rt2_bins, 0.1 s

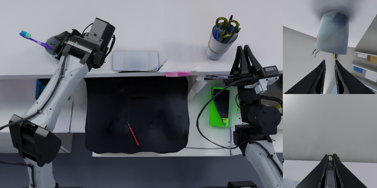R 370 -271 400, 89 16 42, 20 -98 -5, 16. L 454 267 300, 51 76 -40, -86 48 -18, 26. Camera -2 10 1049, 36 -1 -93, 0 -100 1

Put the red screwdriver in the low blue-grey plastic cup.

0 128 128 128 128 128 128 210 126 126 131 128 128 128 185
